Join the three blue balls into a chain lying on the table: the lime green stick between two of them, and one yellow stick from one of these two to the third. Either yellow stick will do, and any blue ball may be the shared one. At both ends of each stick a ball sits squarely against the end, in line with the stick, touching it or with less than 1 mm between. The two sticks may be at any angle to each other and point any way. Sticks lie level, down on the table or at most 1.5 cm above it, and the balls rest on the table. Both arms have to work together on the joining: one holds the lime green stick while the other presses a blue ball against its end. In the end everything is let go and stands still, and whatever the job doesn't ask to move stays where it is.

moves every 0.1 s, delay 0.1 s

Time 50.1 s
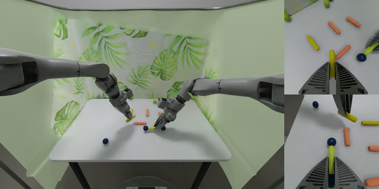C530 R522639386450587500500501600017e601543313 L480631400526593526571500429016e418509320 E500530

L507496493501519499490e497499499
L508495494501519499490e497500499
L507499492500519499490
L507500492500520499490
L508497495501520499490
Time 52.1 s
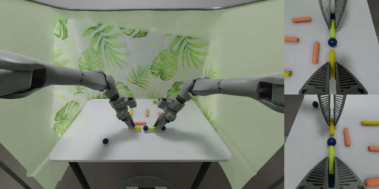C530 R522639386450587500500501600017e601543313 L487639387537593500500500400016e422512323 E500530

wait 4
L503500500
L506499500
L505499500500500499490
L505499501
L507500501
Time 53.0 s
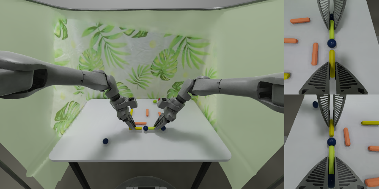C530 R522639386450587500500501600017e601543313 L488639387537593500500500400016e423513323 E500530

L506499501
L505499500
L505499501
L506499501
L506500501
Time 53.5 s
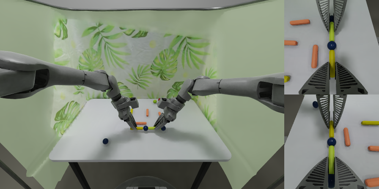C530 R522639386450587500500501600017e601543313 L490639387538593500499500400016e424513323 E500530

L504500500
L503499500
L503499500
L503499500
L503499500
L502499500
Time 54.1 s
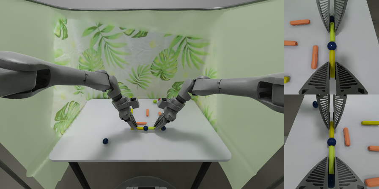C530 R522639386450587500501501600017e601543313 L491639387538593500500500400016e424513324 E500530

L502499500
L502499500
R500502500 L501502500
R500504500 L501504500
R499506500 L500506500
R499506500 L499506500
R499504500501500500521 L499504500500500500522
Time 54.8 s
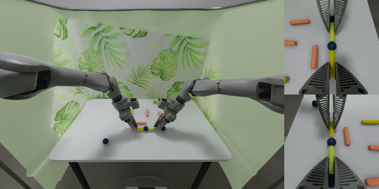C530 R522641386450587500501501600017e601544313 L491640387538592500500500400016e424514324 E500530

R499502500501500500521 L500502500500500500522
R500502499500500500517 L500502500500501500518
R502502500
R502502500
R502502500 L498501500
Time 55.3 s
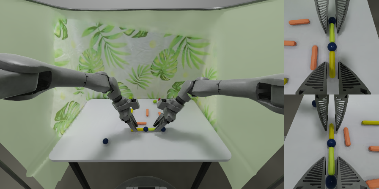C530 R521641387450586500501500600036e601544313 L491641387539592500500500400035e424514324 E500530

R501502500 L498501500
L495487500
L491473499
L481471497501499500509
L473477492501499499509
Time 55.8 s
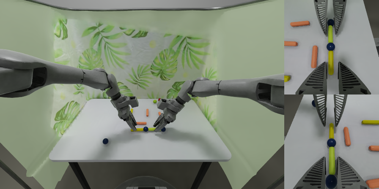C530 R522641386450586500501500600036e601544313 L488634385538592499499500400039e420511321 E500530

L469480490501499499505
L468486489501500499511
L468493488501500499510e468501480
L467497486500500499505e469504478
L476501487
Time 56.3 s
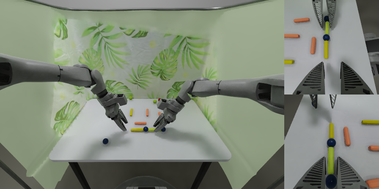C530 R522641387450586500501500600036e601544313 L472629379539592500499500400052e406507312 E500530

R500496500 L478501488500499499505
R500492500 L472500486500500499505
R501489500 L467498486
R501491500 L479497492
R497488500 L479497491501500498500
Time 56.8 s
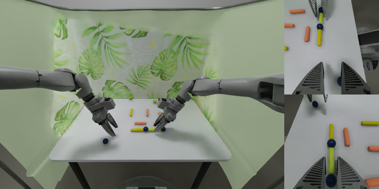C530 R522639386450587501501500600036e601543313 L460630372540592499499499400056e397508305 E500530

R494483500 L472498487e479505476
R492479500 L467498485
R494484501 L480500489
R483487501500500499500 L483500491
R472488501500499497500 L479499490
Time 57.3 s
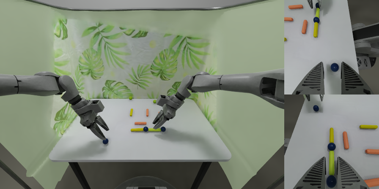C530 R519634386451587500501501600036e600540315 L447630366541591499499500400056e389509295 E500530

R463490502500499497506 L486498494
R462493502500499498506e474503513 L496497499
R465497501501499498505e475506511 L500498501
R473504497500499497500
R478503499
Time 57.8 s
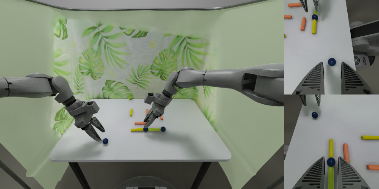C530 R503632386456590500500500600042e590540320 L443630364542591499499500400056e387509292 E500530

R482503501
R486505501 Le502493502
R489505500 Le503492503
R491504500 L503494507
R493503501
